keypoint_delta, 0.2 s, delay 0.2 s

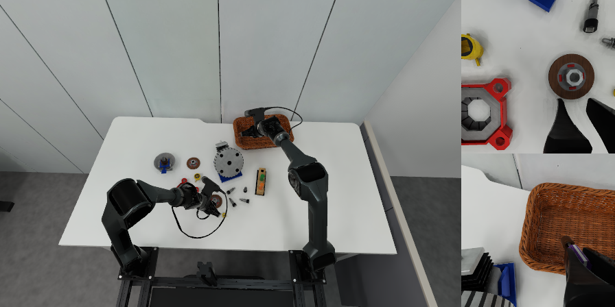R 127 867 654, -15 84 52, 96 0 28, 14. L -78 978 344, 19 95 23, 79 -1 -61, 32. Camera 1014, 1 85 52, 100 -2 0

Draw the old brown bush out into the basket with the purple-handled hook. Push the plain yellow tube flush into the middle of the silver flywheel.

R509563533516502500489502492 L585469492467512463440510427
